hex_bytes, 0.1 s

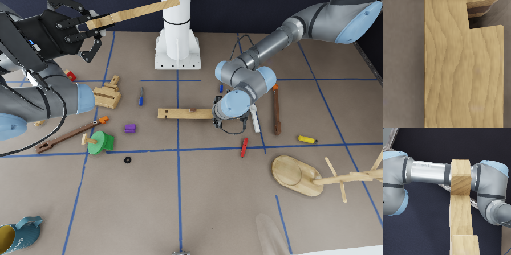R -181 240 371, 86 0 51, 27 85 -45, 15. L 145 672 381, -2 92 40, 2 40 -92, 45. Camera 703, 4 91 41, 100 -5 0

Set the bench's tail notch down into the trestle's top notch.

800800800800800800FFF7FF7E97C2800800800F19
